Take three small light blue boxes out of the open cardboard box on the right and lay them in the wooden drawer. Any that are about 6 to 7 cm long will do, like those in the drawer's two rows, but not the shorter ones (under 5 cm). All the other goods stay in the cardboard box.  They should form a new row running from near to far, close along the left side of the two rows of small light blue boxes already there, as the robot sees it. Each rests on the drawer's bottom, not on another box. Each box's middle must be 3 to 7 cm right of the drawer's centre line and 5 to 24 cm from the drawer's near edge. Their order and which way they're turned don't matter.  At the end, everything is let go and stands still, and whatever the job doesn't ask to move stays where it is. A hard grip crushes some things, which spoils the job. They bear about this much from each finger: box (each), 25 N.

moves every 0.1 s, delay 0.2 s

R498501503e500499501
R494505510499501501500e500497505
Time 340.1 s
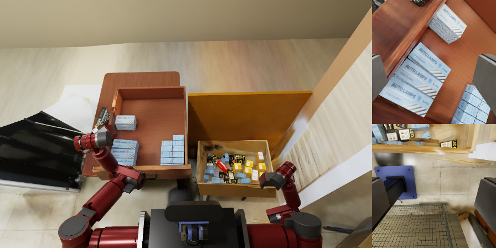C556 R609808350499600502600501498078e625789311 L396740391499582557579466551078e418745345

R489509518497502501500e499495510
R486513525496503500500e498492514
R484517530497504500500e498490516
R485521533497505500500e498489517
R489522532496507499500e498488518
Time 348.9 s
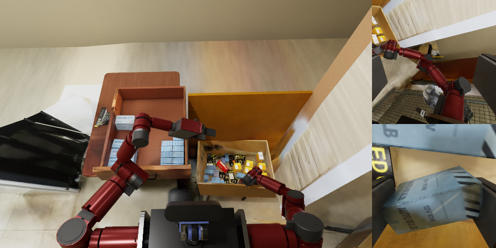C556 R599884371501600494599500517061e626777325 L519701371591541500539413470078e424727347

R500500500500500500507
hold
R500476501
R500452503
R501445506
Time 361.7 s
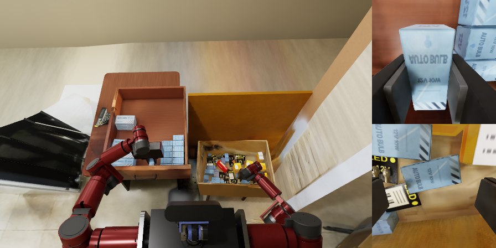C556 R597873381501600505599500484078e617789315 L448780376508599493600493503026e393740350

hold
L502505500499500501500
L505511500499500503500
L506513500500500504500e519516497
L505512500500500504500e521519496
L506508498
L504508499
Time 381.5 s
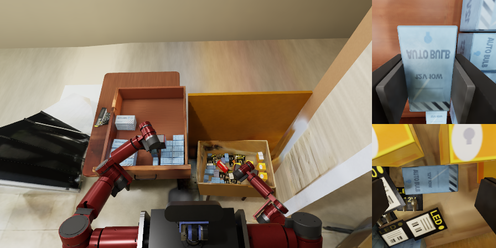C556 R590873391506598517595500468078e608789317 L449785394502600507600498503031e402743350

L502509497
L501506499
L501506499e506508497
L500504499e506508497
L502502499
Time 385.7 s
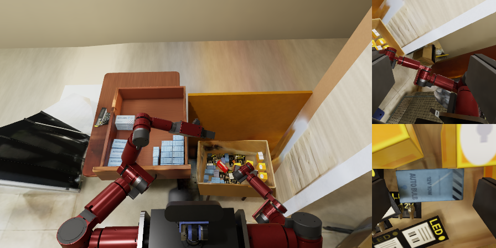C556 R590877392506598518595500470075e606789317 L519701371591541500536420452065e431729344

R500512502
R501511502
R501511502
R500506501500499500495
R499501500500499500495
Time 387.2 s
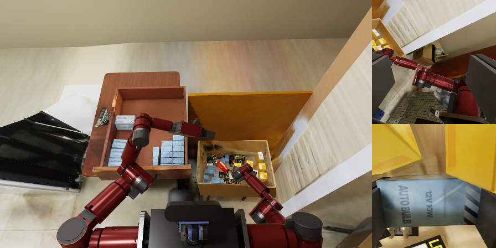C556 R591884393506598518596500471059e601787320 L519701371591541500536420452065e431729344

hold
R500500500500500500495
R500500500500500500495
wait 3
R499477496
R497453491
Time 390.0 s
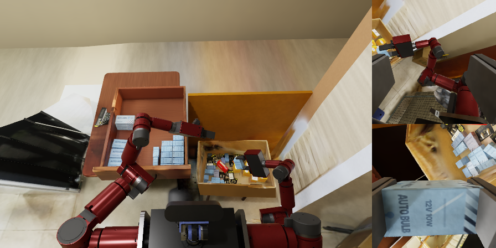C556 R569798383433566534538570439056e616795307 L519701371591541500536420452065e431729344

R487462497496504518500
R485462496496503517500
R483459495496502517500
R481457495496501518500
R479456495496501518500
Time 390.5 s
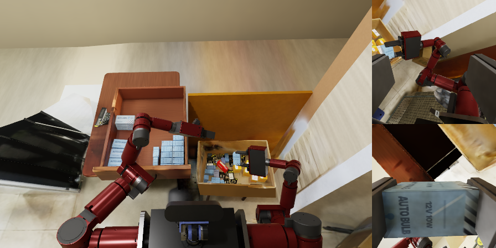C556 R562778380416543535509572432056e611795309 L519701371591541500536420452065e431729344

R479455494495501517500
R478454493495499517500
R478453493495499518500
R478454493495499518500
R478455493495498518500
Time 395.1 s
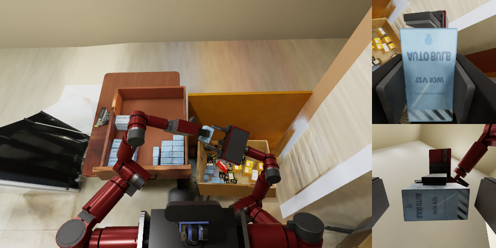C556 R519702370408469523467533412078e575782321 L514696370589545503541421454031e427723346

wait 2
L494520516499496505500e495503502
L472571554498486520500e482514508
L436629587496476536500e468525512
L452587556497484524500e477518508
L427599550495483529500e473521506
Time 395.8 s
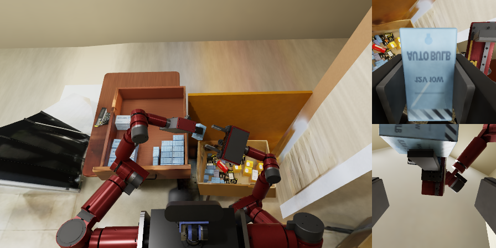C556 R519702370408469523467533412078e575782321 L504717385576563514563432463031e423726347

L441576537496487523500e480516504
L419586532494486528500e476520503
L385606532493482539500e469524502
L409576516494487528500e475520501
L464528504498495511500e490508500
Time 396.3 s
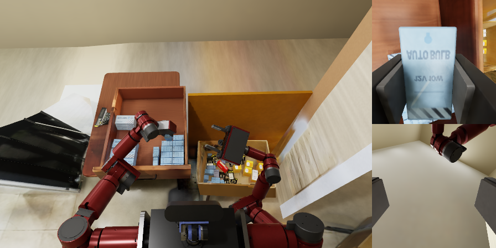C556 R519702370408469523467533412078e575782321 L457773410517596522598483497031e409736350

L494505501
hold
hold
hold
L502506499499500501500
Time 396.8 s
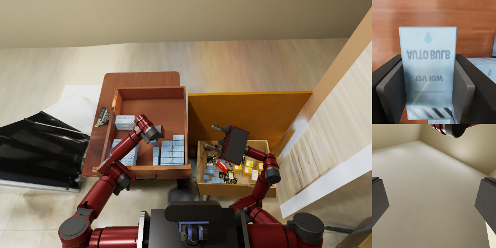C556 R519702370408469523467533412078e575782321 L447780411507598520600493501031e404740350

L504511498499500503500
L504513497500500504500
L504513497500499504500
L503508499
L503508499
L503512498e506511496
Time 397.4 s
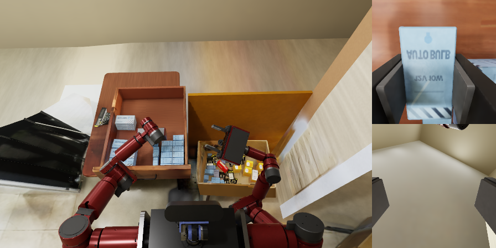C556 R519702370408469523467533412078e575782321 L449786410501598520600498502031e407742349

L502510498e506510497
L503507497
L501505498
L501504499
L500502500
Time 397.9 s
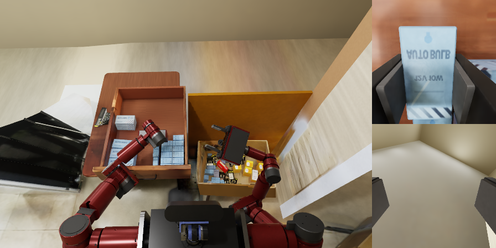C556 R519702370408469523467533412078e575782321 L450790409501598520600498502031e409745348

L499501500500500500514
L499501500500500500508
L499497500
L499493500
L500486500
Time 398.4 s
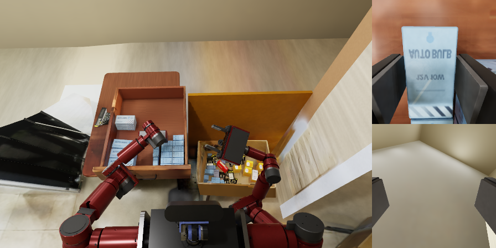C556 R519702370408469523467533412078e575782321 L450790409501598520600499502040e409745348

L500480500
L500468501500500500525e510482502
L500459501500500500525e513476502
L503457501500501499510
L502456501
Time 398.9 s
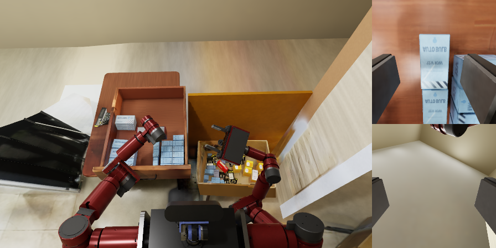C556 R519702370408469523467533412078e575782321 L450776409501598519600499503065e411739349

L501474501
L500493501
L500500500
hold
hold
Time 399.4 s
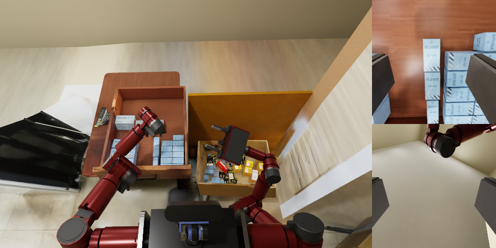C556 R519702370408469523467533412078e575782321 L450765409501598519600498502065e413730350

hold
hold
hold
hold
hold
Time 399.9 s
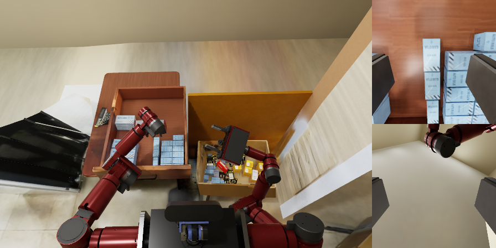C556 R519702370408469523467533412078e575782321 L450765409501598519600498502065e414730350

hold
hold
hold
hold
hold
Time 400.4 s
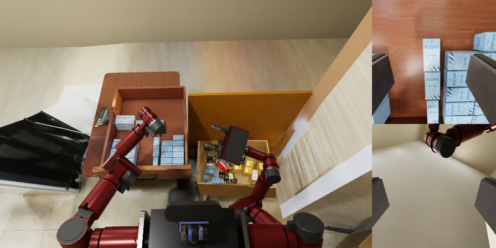C556 R519702370408469523467533412078e575782321 L450765409501598519600498502065e414730350

done
